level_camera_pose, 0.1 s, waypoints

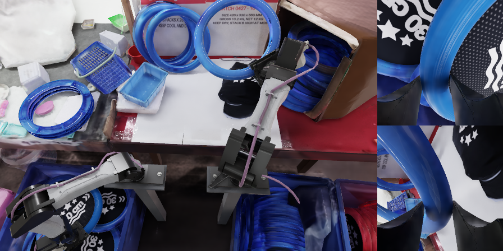R 208 609 613, -2 54 84, 48 74 -47, 37. L -531 1170 165, -23 97 1, -69 -17 70, 37. Camera 872, -3 84 53, 100 4 0
R552652403498554584548574453037 L367792291477597501431483570037

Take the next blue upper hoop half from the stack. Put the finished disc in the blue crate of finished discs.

R552652403498555584548574453000 L372796293480598502429484569000
